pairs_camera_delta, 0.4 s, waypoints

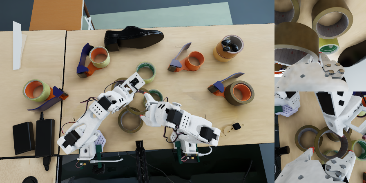R 18 66 539, -48 5 88, 10 -99 11, 67. L -30 -5 594, 40 -21 89, -63 -77 10, 8. Camera 696, 2 -26 -96

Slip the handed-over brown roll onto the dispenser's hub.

R: position x=+10 y=-20 z=-14 rotation rx=+1.5 ry=-4.8 rz=+8.4 grip=+1 | L: position x=-8 y=-3 z=-1 rotation rx=-1.2 ry=-1.1 rz=-1.3 grip=-8
